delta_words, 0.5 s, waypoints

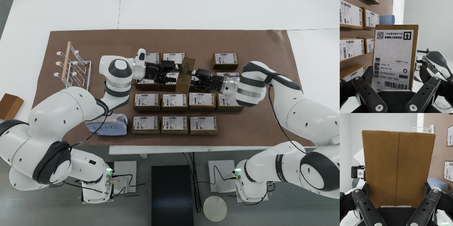R 70 859 523, -96 1 26, 1 100 1, 79. L 34 847 525, 95 31 3, 30 -95 6, 88. Camera 1135, -1 93 37, 100 1 0

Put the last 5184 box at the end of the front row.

R left 1 up 1 away 1 close 41 L right 6 down 31 away 4 tipaway 2 tipright 4 open 1
